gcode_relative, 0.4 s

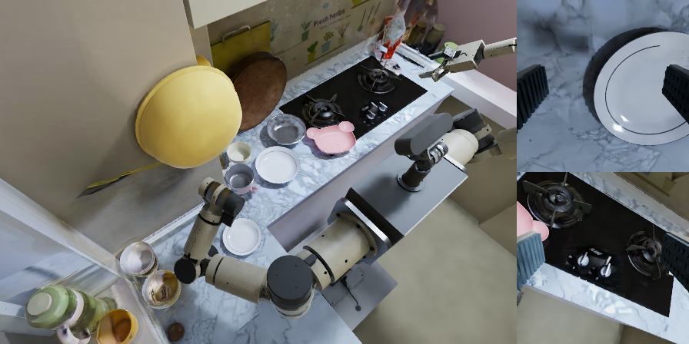R 274 -464 393, 72 -1 -70, 33 -88 35, 76. L 325 450 77, -1 1 -100, 1 -100 -1, 75. Camera -67 571 1070, 43 -33 -84, -61 -79 0

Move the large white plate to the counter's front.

T1 G91 G1 X77.4 Y70.1 Z-36.4 A3.5 B6.3 C1.4 S75.6
